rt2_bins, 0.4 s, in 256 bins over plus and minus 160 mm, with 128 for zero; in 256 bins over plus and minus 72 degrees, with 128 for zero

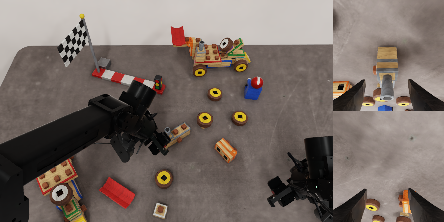R 238 -308 107, 42 -1 -91, -43 88 -21, 49. L 388 -3 79, 27 -41 -87, 84 54 0, 50. Camera 19 -5 714, 58 -3 -81, -4 -100 0

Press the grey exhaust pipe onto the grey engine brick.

0 128 128 128 128 128 128 111 131 122 115 128 128 128 111
